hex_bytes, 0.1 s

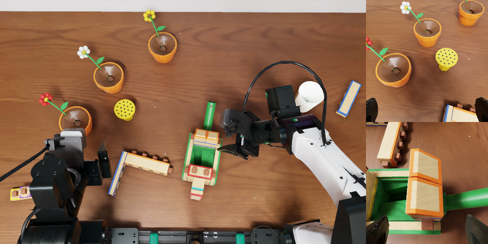R 108 782 239, -75 66 9, 17 5 98, 66. L -222 674 184, -2 56 83, 100 0 2, 82. Camera 901, 0 94 34, 100 0 0

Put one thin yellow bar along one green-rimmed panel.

7B586A7AE7AD77682D2A180080080080080080013D
